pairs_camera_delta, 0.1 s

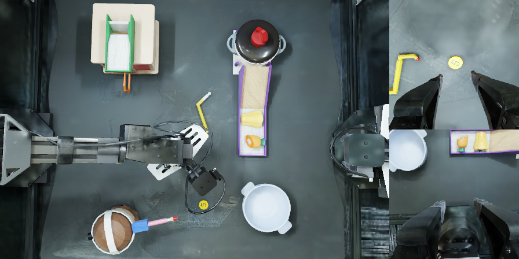R 293 42 601, -35 6 94, 0 -100 7, 36. L -43 48 805, -1 6 100, -75 67 -5, 38. Camera 854, 1 -6 -100

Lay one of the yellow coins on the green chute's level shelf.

R: position x=+0 y=+0 z=+0 rotation rx=+0.0 ry=-0.1 rz=+0.0 grip=-1 | L: position x=+0 y=-1 z=+9 rotation rx=-0.1 ry=+0.0 rz=+0.1 grip=+1
